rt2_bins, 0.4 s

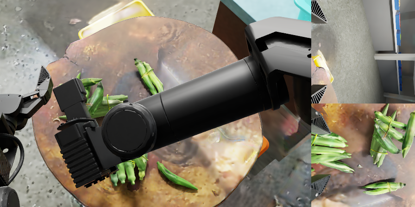R 385 27 218, 29 -21 -93, 17 -95 26, 79. L 580 214 294, 94 -17 -29, -18 -98 0, 108. Camera 148 11 957, 39 -9 -92, -21 -98 0

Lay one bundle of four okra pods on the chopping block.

0 115 134 129 127 132 127 68 128 128 128 128 128 128 0
